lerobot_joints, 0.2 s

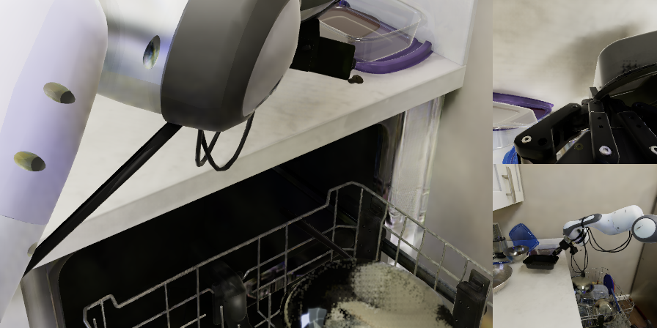R joints 13 44 20 -78 39 144 -57, 704 469 85, 14 70 -70, -83 47 30, 5. Camera 52 -270 568, 54 61 -57, 75 -66 0
{"j1.pos": 12.7, "j2.pos": 44.4, "j3.pos": 20.5, "j4.pos": -78.4, "j5.pos": 39.2, "j6.pos": 144.2, "j7.pos": -57.3, "grip.pos": 6}

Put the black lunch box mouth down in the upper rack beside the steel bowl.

{"j1.pos": 9.0, "j2.pos": 39.7, "j3.pos": 20.9, "j4.pos": -84.1, "j5.pos": 43.8, "j6.pos": 141.7, "j7.pos": -55.2, "grip.pos": 0}
